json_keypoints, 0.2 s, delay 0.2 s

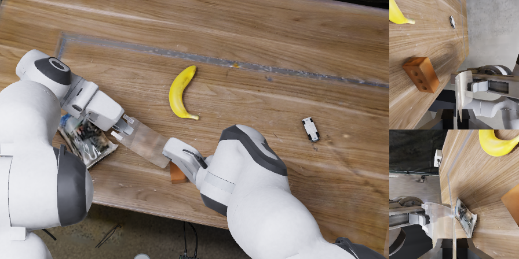R 431 108 156, 32 87 -38, -13 -35 -93, 3. L 470 218 166, -33 -88 -35, -12 -33 94, 3. Camera 155 -5 1285, 30 5 -95, 18 -98 0
{"right": {"points": [393.3, 3.1, 201.4, 433.0, 111.7, 167.1, 429.9, 103.4, 145.5]}, "left": {"points": [509.8, 323.8, 207.8, 468.9, 214.6, 177.1, 471.7, 222.2, 155.3]}}

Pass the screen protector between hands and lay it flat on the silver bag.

{"right": {"points": [393.3, 3.1, 201.4, 435.7, 118.7, 185.8, 427.2, 96.4, 126.8]}, "left": {"points": [510.1, 325.0, 207.2, 469.7, 216.0, 175.6, 472.1, 222.4, 156.8]}}
